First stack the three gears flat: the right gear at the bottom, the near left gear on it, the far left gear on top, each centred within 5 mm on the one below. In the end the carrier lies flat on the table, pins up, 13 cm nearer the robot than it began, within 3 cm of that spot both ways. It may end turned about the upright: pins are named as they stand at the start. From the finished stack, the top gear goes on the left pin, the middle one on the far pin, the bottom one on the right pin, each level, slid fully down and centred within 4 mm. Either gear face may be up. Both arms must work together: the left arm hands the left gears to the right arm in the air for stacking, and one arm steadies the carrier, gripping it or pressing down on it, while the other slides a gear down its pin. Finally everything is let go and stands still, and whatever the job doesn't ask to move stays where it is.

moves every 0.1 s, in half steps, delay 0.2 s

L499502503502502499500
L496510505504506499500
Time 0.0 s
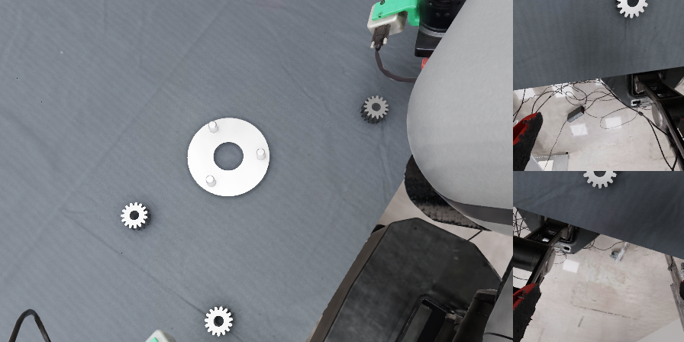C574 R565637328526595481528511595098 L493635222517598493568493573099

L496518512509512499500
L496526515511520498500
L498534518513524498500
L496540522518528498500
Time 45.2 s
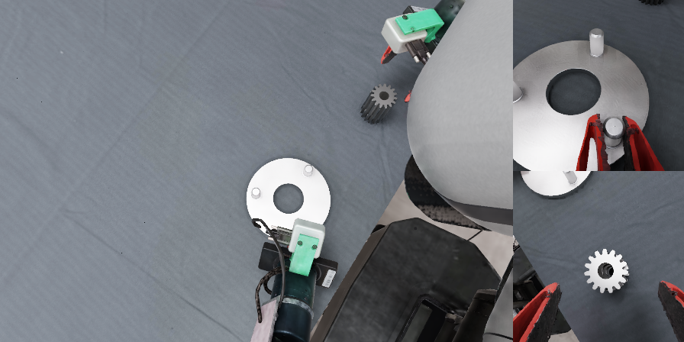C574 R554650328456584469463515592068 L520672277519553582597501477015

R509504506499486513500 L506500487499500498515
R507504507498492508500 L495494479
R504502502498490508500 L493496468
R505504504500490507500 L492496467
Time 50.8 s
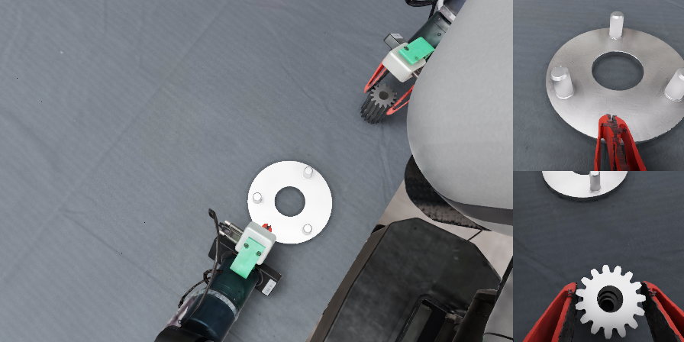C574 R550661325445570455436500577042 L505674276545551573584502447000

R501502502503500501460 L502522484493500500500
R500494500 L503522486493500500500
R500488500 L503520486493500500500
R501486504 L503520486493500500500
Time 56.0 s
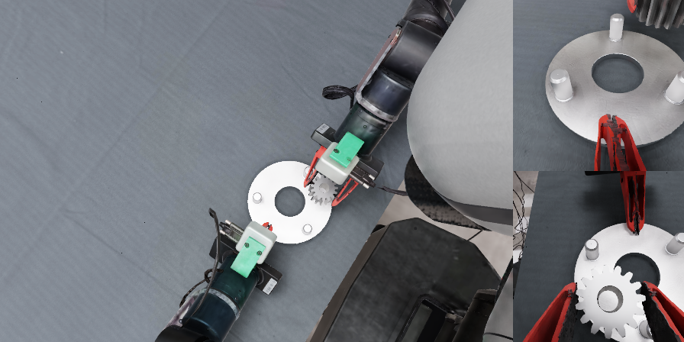C574 R524663285456564437418501558042 L506674276545550574585502447000

R490492468 L500520483491500501500
R498498489 L500520483491500501500
L500520483494502502500
L500520483493502500500
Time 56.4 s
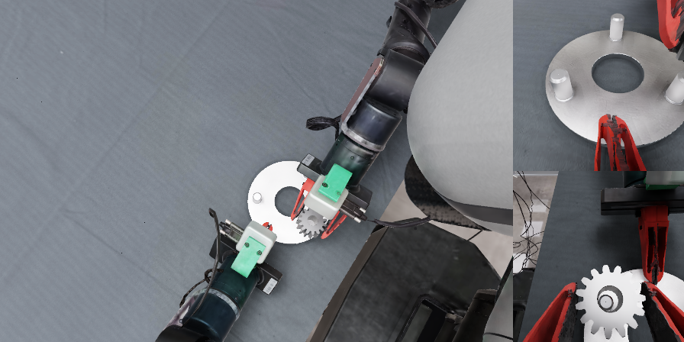C574 R520661275458561433416500554042 L506674276545550574585502447000

L500520483492500498500
L499520484491500501500
L500520483491500501500
L500520483492502503500
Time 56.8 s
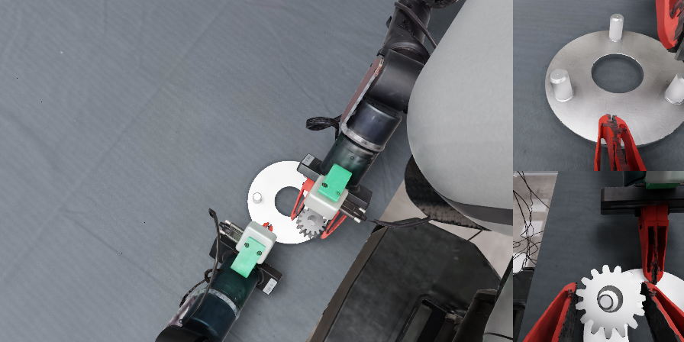C574 R520661275458562434416500554042 L506674276545550574585502447000

L500520483494502502500
L500520483493500500500
L499520484490500499500
L500520483491500501500
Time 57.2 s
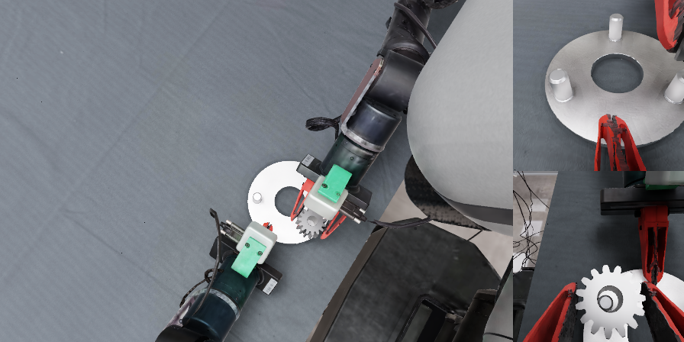C574 R520661274458562434416499553042 L506674276545550574584503446000

L500520483491500501500
L499520484494502502500
L499520484493502500500
L499520484491500501500
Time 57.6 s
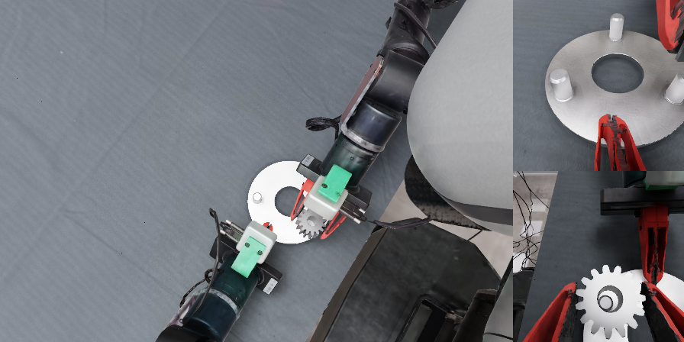C574 R520661274458562434416500554042 L506674276545550574585503447000

L499520484491500501500
L499520484492500503500
L499520484493500500500
L499520484493502500500
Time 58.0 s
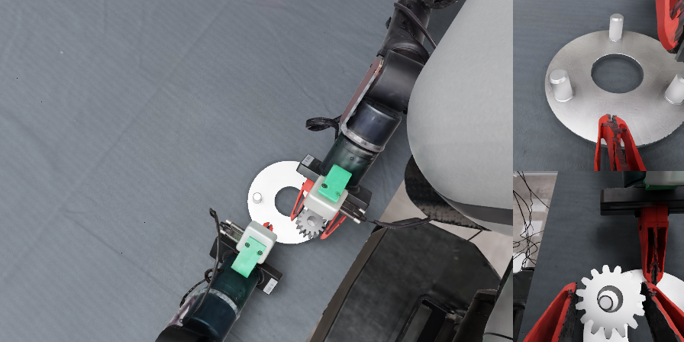C574 R520661274458562434416500554042 L506674276545550574585502447000

L499520484493500500500
L499520484491500501500
L499520484492500503500
L499520484492502503500
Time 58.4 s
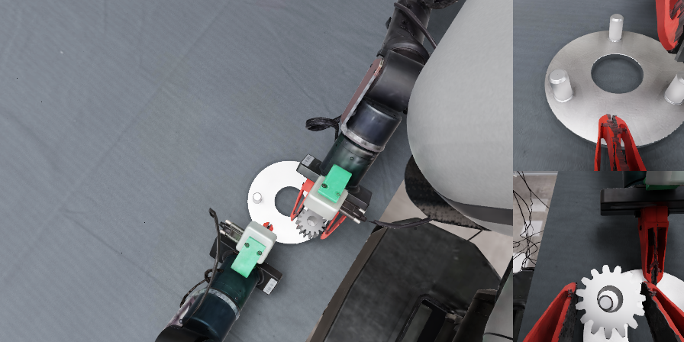C574 R520661274458562434416500554042 L506674276545550574585502447000

L499520484491502501500
L499520484493500500500
L499520484491500501500
L500520483491500501500
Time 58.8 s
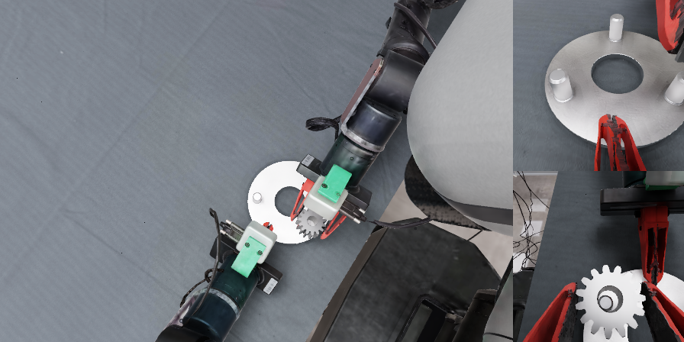C574 R520661274458562434416500554042 L506674276545550574585502447000

R501510502 L500520483492502503500
R504518502 L499520484494502502500
R506512501498500501490 L499520484493502500500
R506510501498500504490 L499520484490500499500
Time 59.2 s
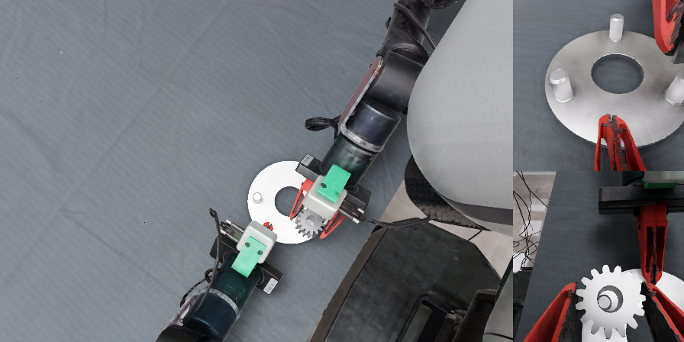C574 R520662275457562434416499554042 L506674276545550574585503447000

R501514502 L499520484491500501500
R502514503499500503490 L499520484492502503500
R503510501 L499520484492502503500
R503508501 L499520484491500501500
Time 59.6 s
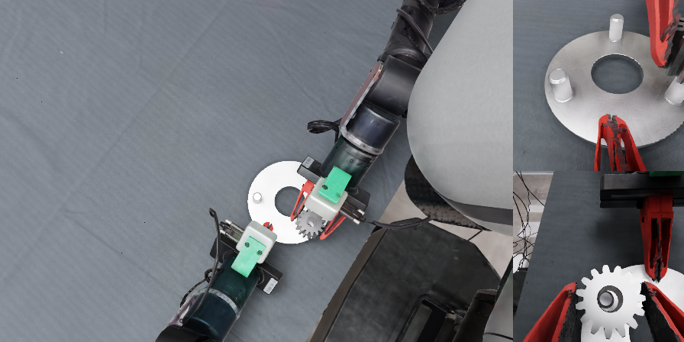C574 R520665275456561434416498554042 L506674276545550574585502447000

R500510500 L499520484491500501500
R499510498 L499520484492502503500
R499510498 L499520484492502503500
R499510496505500497490 L499520484493502500500
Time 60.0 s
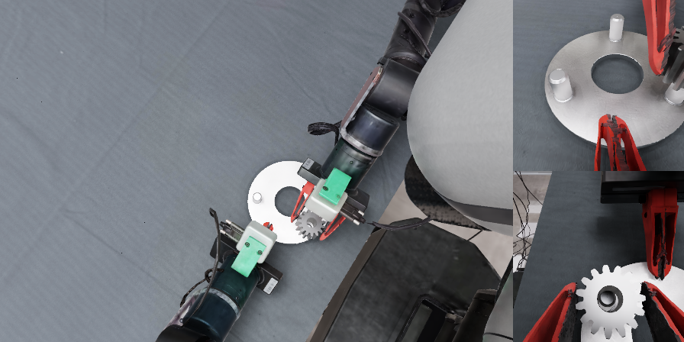C574 R520666275456560433416498554042 L506674276545550574585502447000

R499512498512500492490 L499520484493502500500
R499508498508500494490 L498520482491500501500
R499506498505500497490 L499520484492500503500
R500506500505500497490 L499520484492500503500
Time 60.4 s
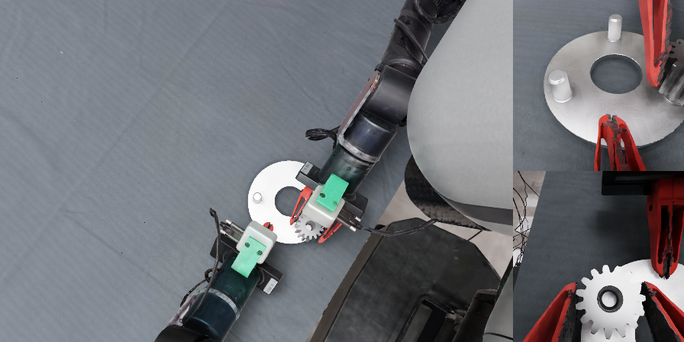C574 R520669274457564436416498554042 L506674276546550574584502446000

R499506498507498496490 L498520482491500501500
R499506498505498497490 L498520482491500501500
R497506499503500498490 L498520482492502503500
R498504501 L499518484494502502500
